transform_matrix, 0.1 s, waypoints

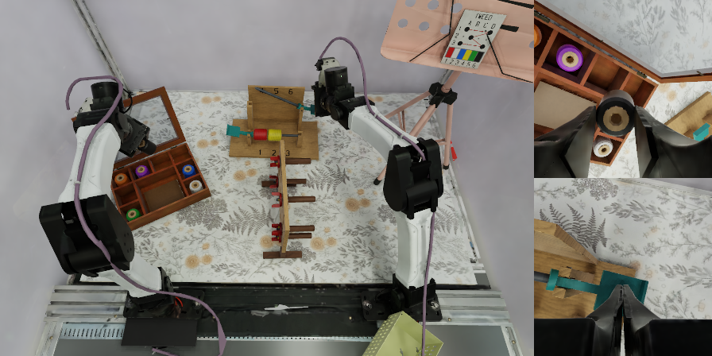R 580 -117 132, 79 18 -58, 23 -97 0, 0. L 392 398 184, 51 27 -82, 81 -48 34, 37. Camera -125 44 896, 50 0 -87, 1 -100 1
right matrix: 0.563 0.227 0.795 0.580 0.134 -0.974 0.183 -0.117 0.816 0.003 -0.579 0.132; gripper: 0.000
left matrix: 0.303 0.807 0.506 0.392 0.831 -0.484 0.274 0.398 0.466 0.337 -0.818 0.184; gripper: 0.037

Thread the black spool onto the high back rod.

right matrix: 0.596 0.229 0.770 0.574 0.145 -0.974 0.177 -0.119 0.790 0.007 -0.613 0.124
left matrix: 0.415 0.594 0.689 0.461 0.832 -0.555 -0.023 0.332 0.369 0.583 -0.724 0.223; gripper: 0.021
